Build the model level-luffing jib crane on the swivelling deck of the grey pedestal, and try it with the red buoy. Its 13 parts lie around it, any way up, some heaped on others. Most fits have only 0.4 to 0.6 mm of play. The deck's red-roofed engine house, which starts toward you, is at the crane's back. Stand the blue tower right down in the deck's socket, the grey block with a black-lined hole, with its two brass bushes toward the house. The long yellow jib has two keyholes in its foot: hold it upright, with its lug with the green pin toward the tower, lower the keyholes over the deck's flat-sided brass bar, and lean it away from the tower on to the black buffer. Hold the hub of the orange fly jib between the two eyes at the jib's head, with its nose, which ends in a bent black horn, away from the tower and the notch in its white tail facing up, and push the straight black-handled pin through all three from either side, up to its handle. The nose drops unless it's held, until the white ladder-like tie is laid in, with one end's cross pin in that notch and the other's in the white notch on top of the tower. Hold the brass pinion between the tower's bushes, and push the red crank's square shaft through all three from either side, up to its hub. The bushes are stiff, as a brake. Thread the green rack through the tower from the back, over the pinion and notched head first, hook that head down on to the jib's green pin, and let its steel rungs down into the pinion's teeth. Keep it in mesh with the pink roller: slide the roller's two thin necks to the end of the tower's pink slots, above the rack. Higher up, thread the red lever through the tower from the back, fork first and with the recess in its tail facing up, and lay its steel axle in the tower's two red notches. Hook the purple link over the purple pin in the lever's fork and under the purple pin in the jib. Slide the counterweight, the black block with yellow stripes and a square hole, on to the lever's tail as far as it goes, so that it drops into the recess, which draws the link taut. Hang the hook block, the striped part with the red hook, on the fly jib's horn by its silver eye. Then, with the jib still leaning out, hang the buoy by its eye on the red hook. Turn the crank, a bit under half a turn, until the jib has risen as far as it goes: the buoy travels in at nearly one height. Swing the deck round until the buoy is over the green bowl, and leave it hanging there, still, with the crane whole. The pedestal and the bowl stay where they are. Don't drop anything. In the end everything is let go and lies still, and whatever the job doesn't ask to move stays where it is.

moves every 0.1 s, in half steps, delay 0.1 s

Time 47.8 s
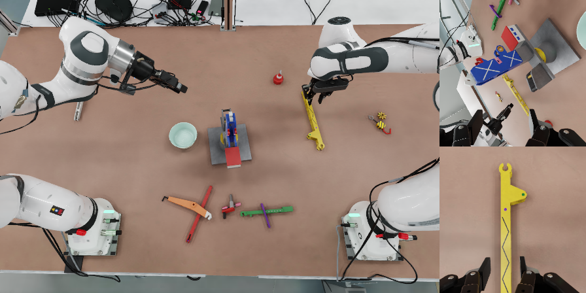C568 R590745398503597475401500488042e625610324 L462684377578560482454573550062e368596286

R496510496
R498506498
hold
hold
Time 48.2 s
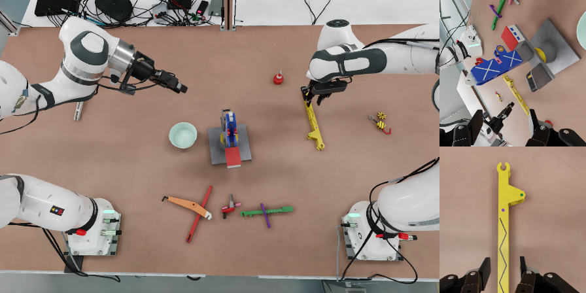C568 R590747397503597474401500488042e625610325 L462684377578560482454573550062e368596286

hold
hold
hold
hold
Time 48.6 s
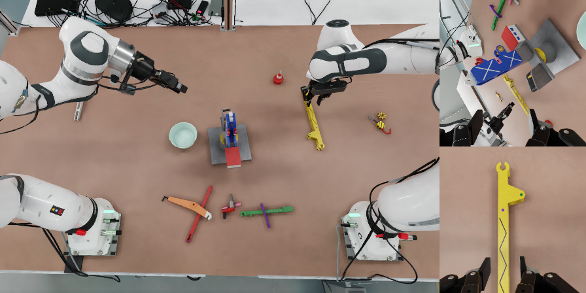C568 R590747397503597475401500488042e625610325 L462684377578560482454573550062e368596286

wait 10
R502498498
R502500496
R506506486
R507512476e520496495
R513520460e524492491
R516526447
R520532443
R522532441
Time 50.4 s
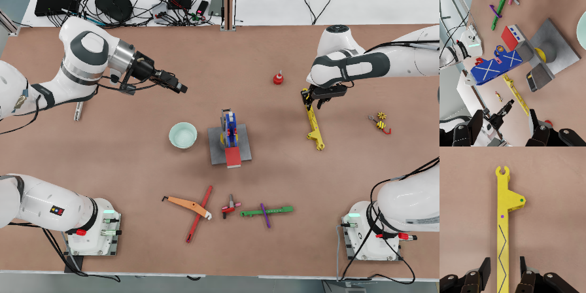C568 R590750393503597474401500488042e627610324 L462684377578560482454573550062e368596286

R518530447
R517530455e524496493
R513530466e530502503
R511532476
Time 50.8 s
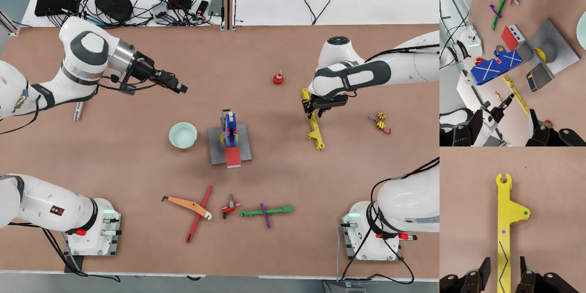C568 R592755386504597474401500488042e629610324 L462684377578560482454573550062e368596286

R508530484
R502534488
R496534490
R494536492e533524531
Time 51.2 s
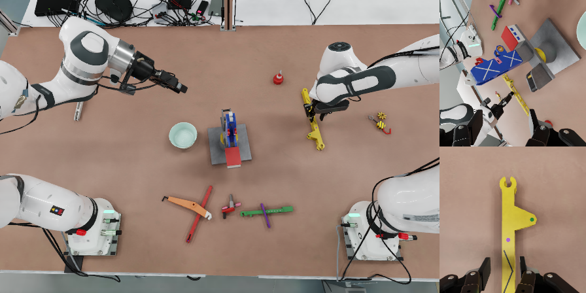C568 R594758384504597476401501488042e632610324 L462684377578560482454573550062e368596286

R496530492e537524531
R494530492
R494530494496504506500
R494528494496502504500
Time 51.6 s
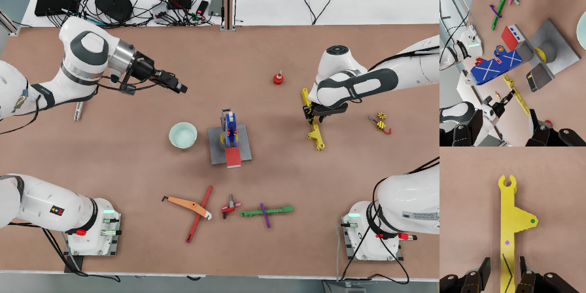C568 R594760383505597476401502487042e634612326 L462684377578560482454573550062e368596286

R492526494
R492524494e531522523
R492520496e535522521
R492518498
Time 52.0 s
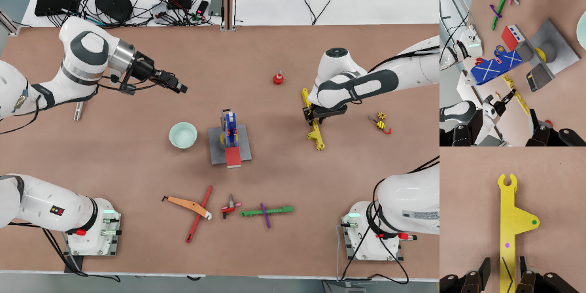C568 R594762383505597476401502487042e636613328 L462684377578560482454573550062e368596286

R494514496496504506500
R496512498496502504500
R494510498
R492510498
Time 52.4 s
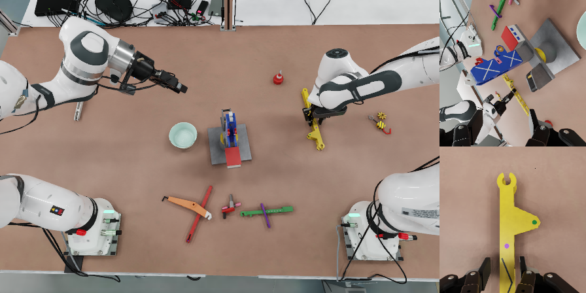C568 R594763383505597475401502488042e639614329 L462684377578560482454573550062e368596286

R494510498498502504460
R496508500498502502460
R498504504500502502460
R498502506500500502475
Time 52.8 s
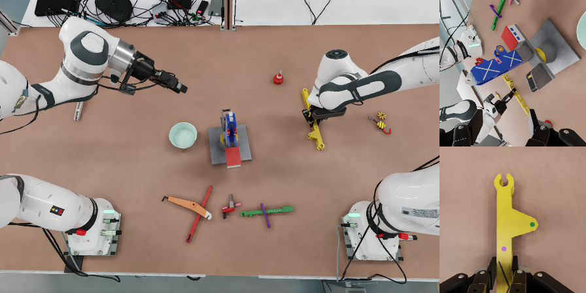C568 R594764382504597474401501488022e639615330 L462684377578560482454573550062e368596286

R498500504500500500481
R498500502500500500481
R498500502500500500481
R500500500
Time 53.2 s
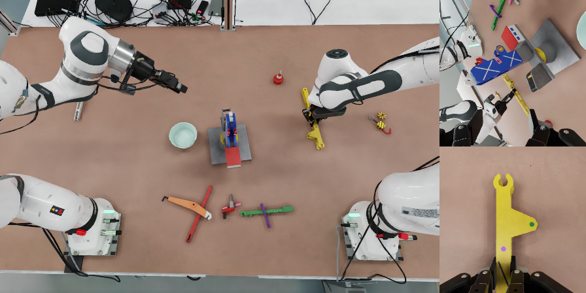C568 R594764382503597475401500489019e640615330 L462684377578560482454573550062e368596286

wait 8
R500498500
R500484500
R500472500
R498446500500504500490e511476468
R500420500498508498490e509464452
R498408498496526494490
R496406498496542490490
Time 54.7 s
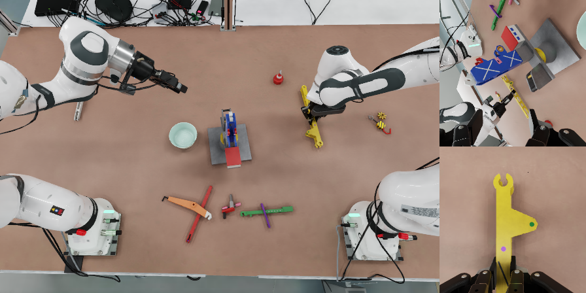C568 R591760384501597475400499491019e641615329 L462684377578560482454573550062e368596286

R484414496492564486490
R472424495490578484490
R460430495487588482490
R450434497485594482490
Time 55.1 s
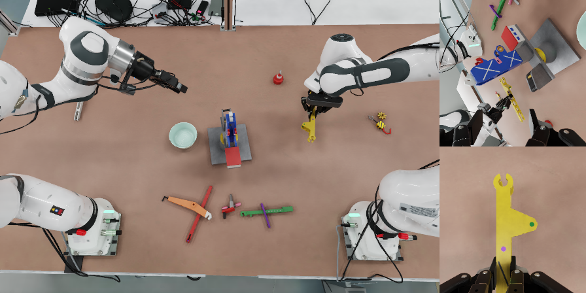C568 R587751385496596471403503523019e641612326 L462684377578560482454573550062e368596286

R442432500483596482490
R440430502481596483490
R436426502480596485490
R432422502478594485490
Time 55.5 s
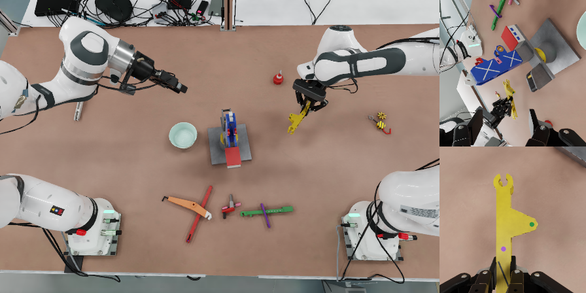C568 R577744386487594467426513566019e638612326 L462684377578560482454573550062e368596286

R426418500476594485490
R420414498472594487490
R414414495470594487490
R410412491468592489490
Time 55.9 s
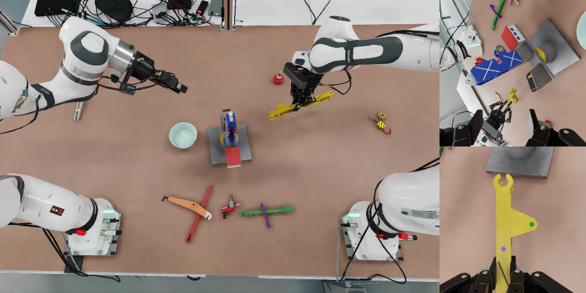C568 R564736388475590464467527590019e635611326 L462684377578560482454573550062e368596286

R408412487464590489490
R405412483460588491490
R405412479456588491490
R403412477454586493490
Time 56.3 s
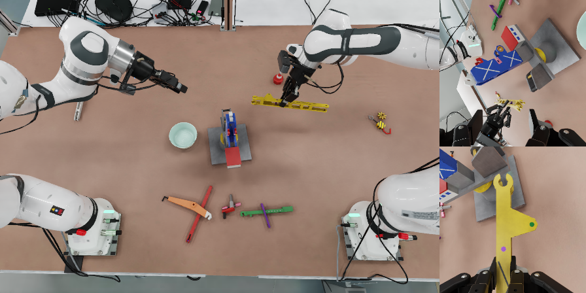C568 R549726387462584462512545588019e632611325 L462684377578560482454573550062e368596286

R403412475450584493490
R403412475448582496490
R405412475446580496490
R407414475444580496490
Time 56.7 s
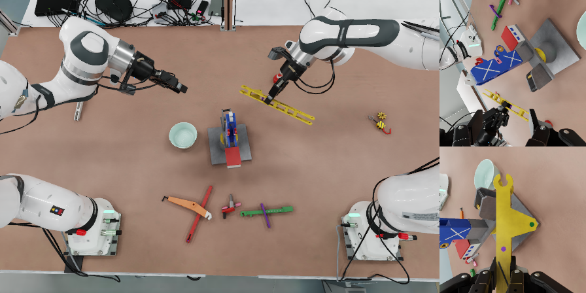C568 R534717384447575460547565560019e629610324 L462684377578560482454573550062e368596286

R411418477442578496490
R413422479440576496490
R419430480438574496490
R425436478438574496490
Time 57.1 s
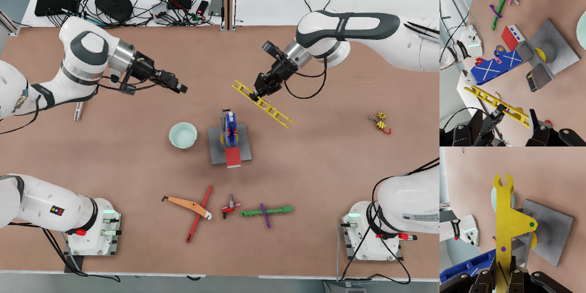C568 R520706382433562461563576514019e627609322 L462684377578560482454573550062e368596286

R433444480436572496490e470470445
R441448480434570494490
R447452484432568494490
R454452487430566494490
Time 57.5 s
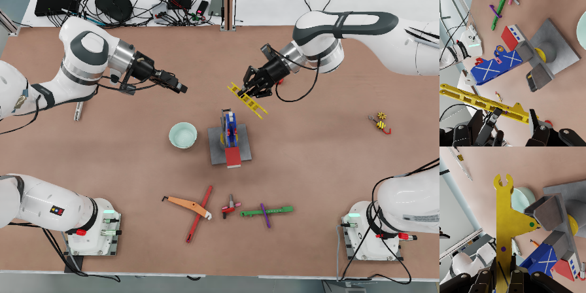C568 R508699380420549465560571463019e625608320 L462684377578560482454573550062e368596286

R460452491428564496490
R464452493426564496490
R468454495426562498490
R472454497424558500490
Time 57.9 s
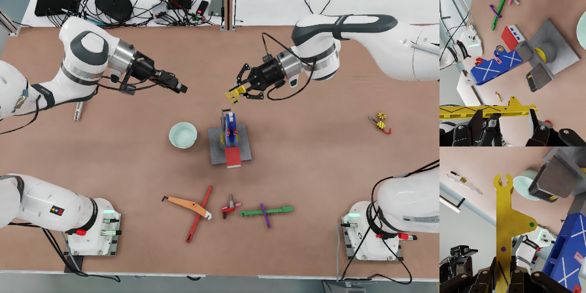C568 R500693379411536474542547422019e623606317 L462684377578560482454573550062e368596286

R480460497430552500490
R486466496434548502490
R494482492450538499490
R502494484464530499490
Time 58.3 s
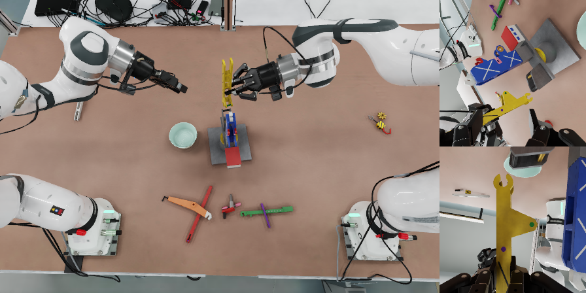C568 R495689379405526483521512403019e622605315 L462684377578560482454573550062e368596286

R507506480482520499490
R511510478492516496490
R514506484498512496490
R512500490502510496490
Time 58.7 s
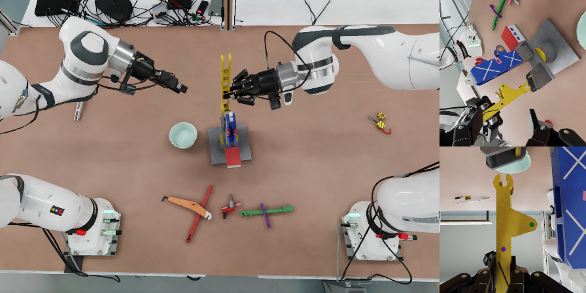C568 R494691376404523486514499401019e622605314 L462684377578560482454573550062e368596286

R512492496506508496490
R510488498506508498490
R510488500506508498490
R510488500508508498490
R510488500508508498490
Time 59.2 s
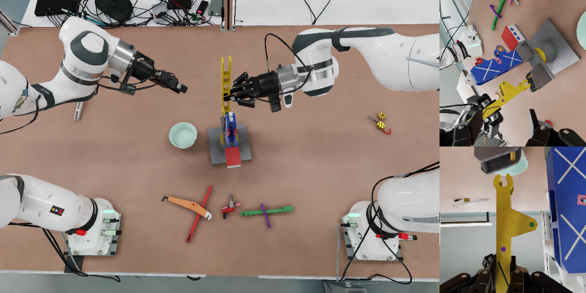C568 R494692376404524487513497401019e621604314 L462684377578560482454573550062e368596286

R510488498508506498490
R508488498508504496490
R506488500508502498490
R502490502506502498490
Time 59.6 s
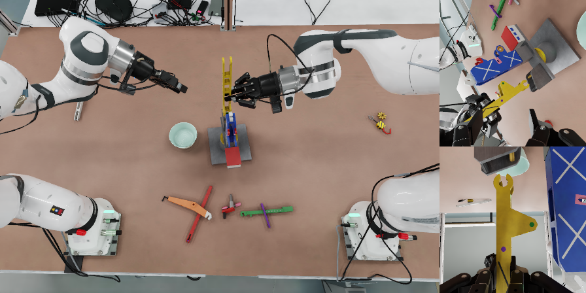C568 R495691375404525490510498401019e620603310 L462684377578560482454573550062e368596286

R500494502
hold
hold
R498502504
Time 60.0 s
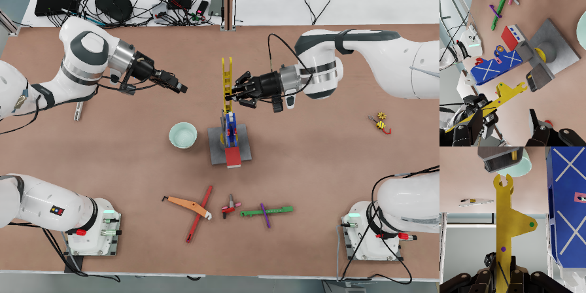C568 R496690375404526491509501400019e620602307 L462684377578560482454573550062e368596286

R496502504
R496500502
R496500502
R496500502
R496500502
R496500502
R496500502
R496500502
R496500502
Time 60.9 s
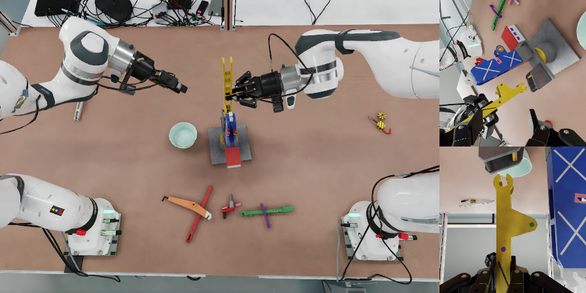C568 R496691375404526491509501400019e620602307 L462684377578560482454573550062e368596286

R496498502
R496498502
R496496502
R496496502
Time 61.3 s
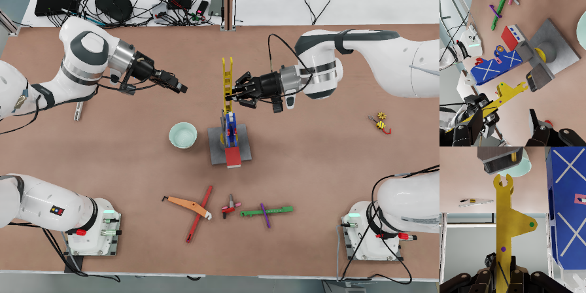C568 R496691375404526491509500400019e620602308 L462684377578560482454573550062e368596286

hold
hold
hold
hold
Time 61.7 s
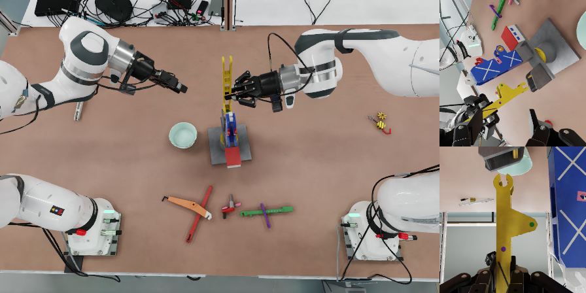C568 R495690375404525491509500400019e620602308 L462684377578560482454573550062e368596286

hold
R500504498
R500506496
R498514490500498494490
R496522484502498490490
R493530478502498484490
R491536474501498482490
R493534474501498482490
R497532478500498484490
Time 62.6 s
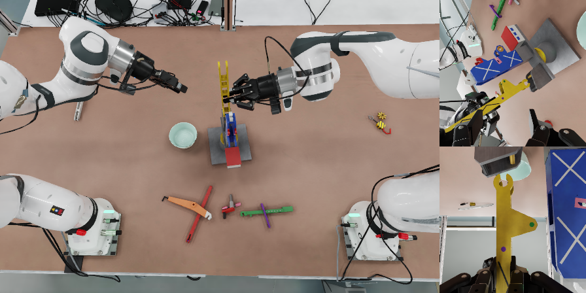C568 R494693374405529492509501400019e619602308 L462684377578560482454573550062e368596286

R502528484498498488490
R506526490498498490490
R508524494496498492490
R508522494496498494490
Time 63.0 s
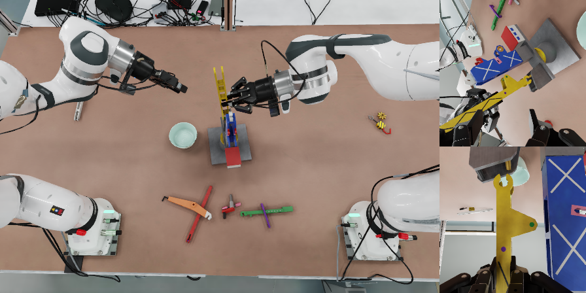C568 R493695372406533492509502400019e618603308 L462684377578560482454573550062e368596286

R506520494498498494490
R506518494498498494490
R504514494500498494490
R502512494500498494490
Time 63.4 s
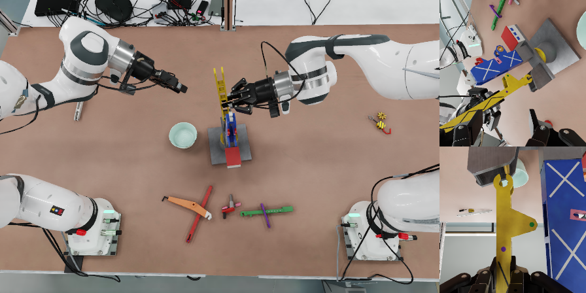C568 R493697372406533491509501400019e619603310 L462684377578560482454573550062e368596286

R500512494500498494490
R498510494500498494490
R498510496
R496510496
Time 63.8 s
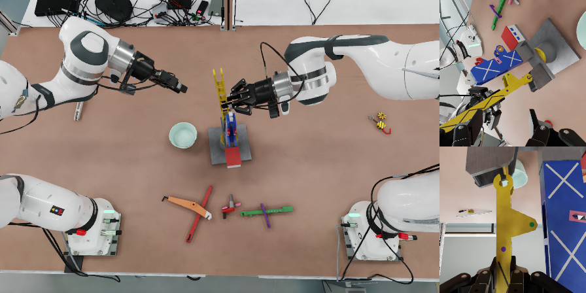C568 R492697371406533491509501400019e619603310 L462684377578560482454573550062e368596286

R498508498
R500508498500498498490
R502506500
R504506502500498502490
R508506502
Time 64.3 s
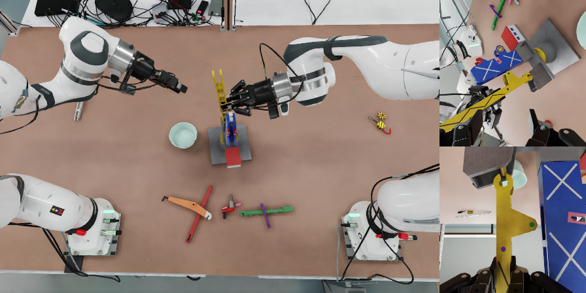C568 R492698371406534491510500400019e618603310 L462684377578560482454573550062e368596286

R510506502500498504490
R512506502498498506490
R514506502498498508490
R516508502498498510490
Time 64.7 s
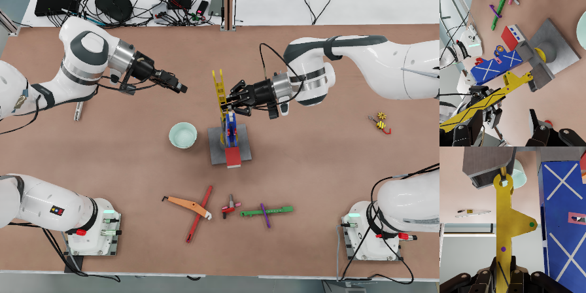C568 R492698371406533491510500401019e619604311 L462684377578560482454573550062e368596286

R518508501498498510490
R520508501498500508490
R522508501498500508490
R522508501500502508490
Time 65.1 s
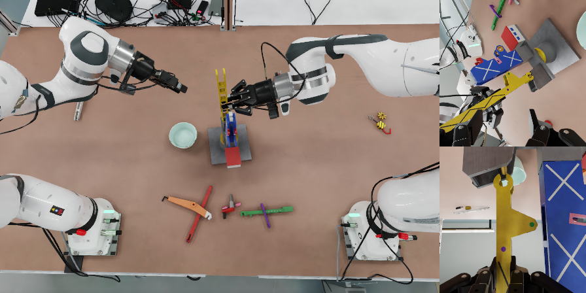C568 R493698371405529489511500401019e620604313 L462684377578560482454573550062e368596286

R522508499500502508490
R522510501500502506490
R522510501
R520510501
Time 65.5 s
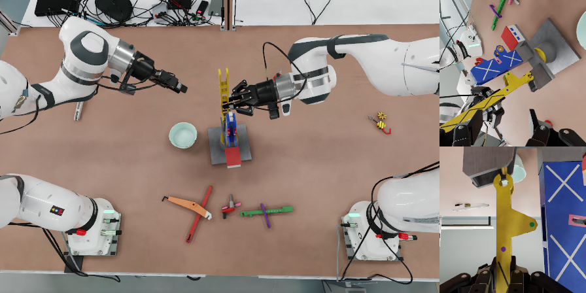C568 R493698371404527489512500401019e620605314 L462684377578560482454573550062e368596286

R520512501
R520512499
R518512499
R518512499
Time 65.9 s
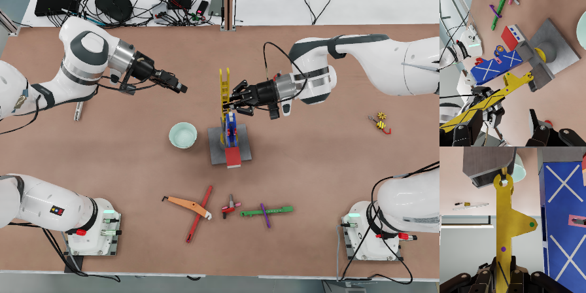C568 R494698371404525489512500401019e621605314 L462684377578560482454573550062e368596286

R516510500
R514510500
R510510500
R508510498
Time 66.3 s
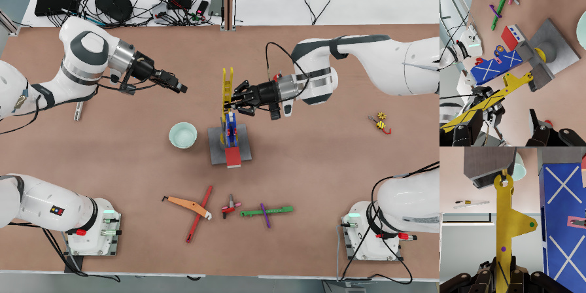C568 R495698372403523489511500401019e621605314 L462684377578560482454573550062e368596286

R508510498
R508510498
R508510498
R510508498502502498490
R512504498500502502490
R516502498500502504490
R518496497500500508490
R518492497500500510490
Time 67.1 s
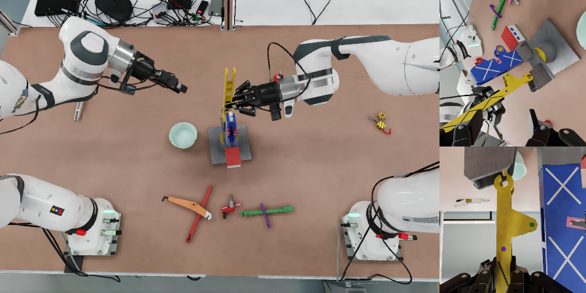C568 R496698372403521490511500401019e622605314 L462684377578560482454573550062e368596286

R512492500500500508490
R506492498500500508490
R500494498
R496494496
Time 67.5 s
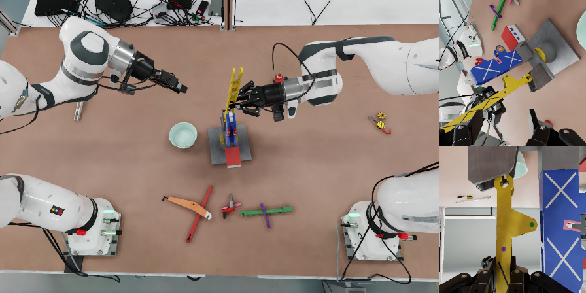C568 R499698372402518490510501401019e623605315 L462684377578560482454573550062e368596286

R496496496
R496496498
R496496498
R498494498
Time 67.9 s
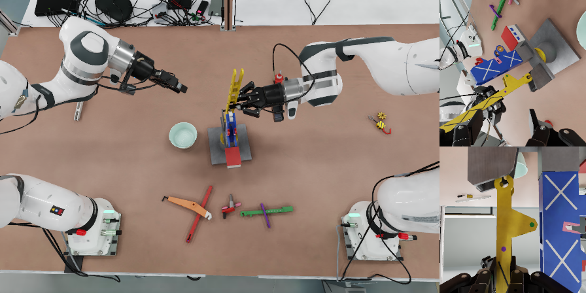C568 R499699372402517490510502401019e623605315 L462684377578561482454573550062e368596286

R500494498
R500494498
R502494500
R504494500
R506494500
R506494500
R504496500
R502496500498500498490
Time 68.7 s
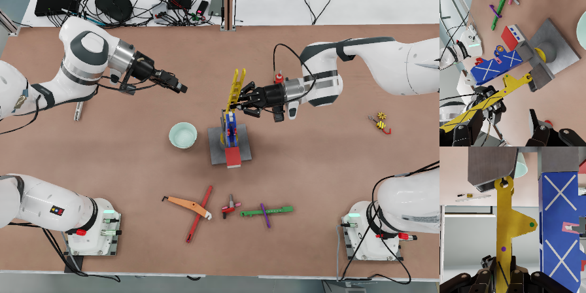C568 R500699372402517490510502401019e623605315 L462684377578561482454573550062e368596286

R500496498
R498496498498500494490
R494496498498500492490
R492498498498500490490
R490498498498500490490
R488498498500500488490
R486498496500500486490
R482500497500500484490
R480500497499500482490
R480500495501500482490
R478500495501498482490
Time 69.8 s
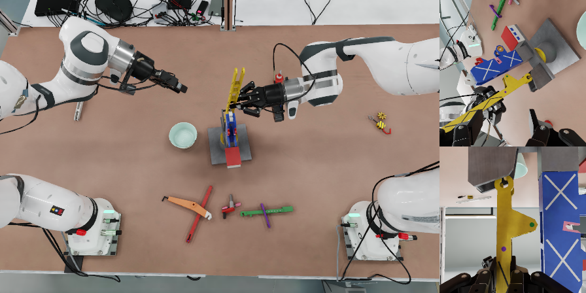C568 R499699372402518491510501400019e623605315 L462684377578561482454573550062e368596286

R478502493501498482490
R480502495501498482490
R480502493502498484490
R482502493502498486490
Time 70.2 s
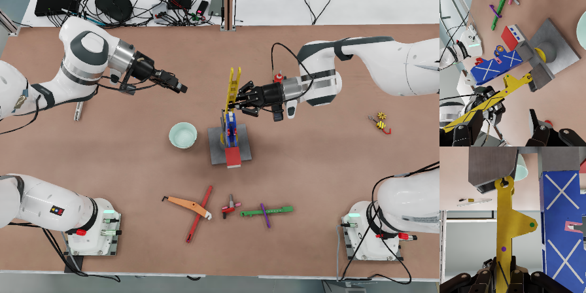C568 R498699372403521491509500400019e622605314 L462684377578561482454573550062e368596286

R484502492502496488490
R484502492504496488490
R484502492504496488490
R484502492502496488490
R484502492502496488490
R486502492502496488490
R486502492502498488490
R486502492502498488490
R486502492502498488490
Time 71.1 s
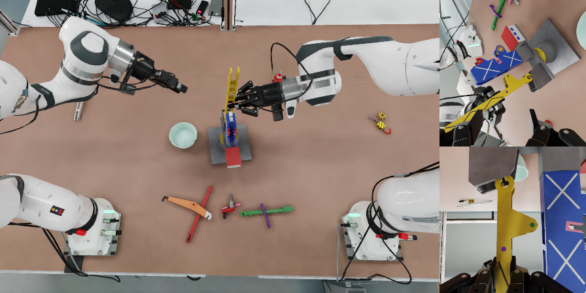C568 R498699372403522491509500400019e622605314 L462684377578561482454573550062e368596286

R488502492502498490490
R490500492502498492490
R492498492500498492490
R492494494500498494490
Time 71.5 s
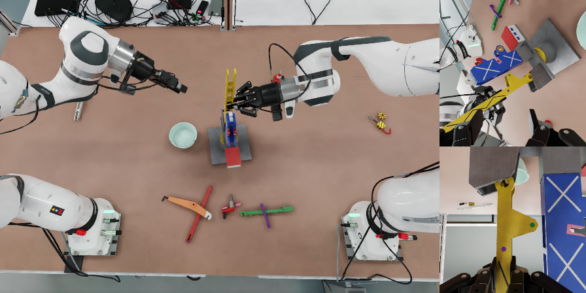C568 R497700372403525491509501400019e621605314 L462684377578561482454573550062e368596286

R494494494
R496490498
R498490498
R500492500
